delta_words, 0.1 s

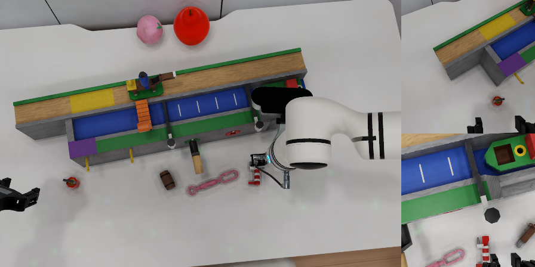R 142 849 155, 1 100 7, 100 -1 -1, 24. L -330 760 93, 11 94 33, 95 0 -32, 52. Camera 932, 0 97 25, 100 0 0

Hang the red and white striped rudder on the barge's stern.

R left 7 down 7 near 7 cw 2 close 1 L close 1
